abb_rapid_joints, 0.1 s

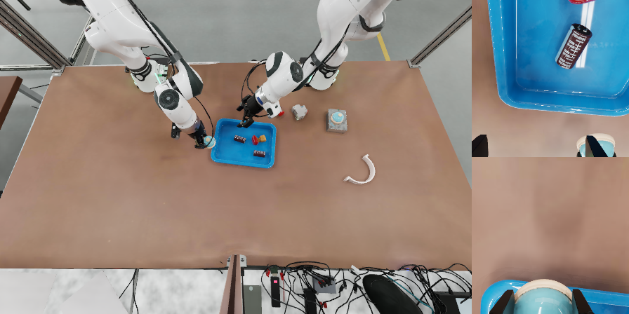R joints 36 18 3 -124 12 146 118, 441 -143 110, -2 15 -99, -100 -3 2, 55. L joints -2 17 -54 -135 -46 171 -97, 346 25 167, 1 -57 -82, 100 1 1, 88. Camera 816 24 948, -33 -1 -94, 0 100 -1
T_ROB_R: MoveAbsJ [35.6,18.3,3.1,-124.1,11.9,146.0,117.9], vmax, fine, tool0;
T_ROB_R: g_MoveTo 54.6;
T_ROB_L: MoveAbsJ [-1.8,17.3,-54.4,-135.2,-46.3,170.7,-96.7], vmax, fine, tool0;
T_ROB_L: g_MoveTo 87.6;

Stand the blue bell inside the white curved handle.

T_ROB_R: MoveAbsJ [43.4,16.3,3.8,-125.6,7.1,146.5,131.1], vmax, fine, tool0;
T_ROB_R: g_MoveTo 14.8;
T_ROB_L: MoveAbsJ [-2.2,18.5,-53.9,-134.7,-46.0,170.9,-97.1], vmax, fine, tool0;
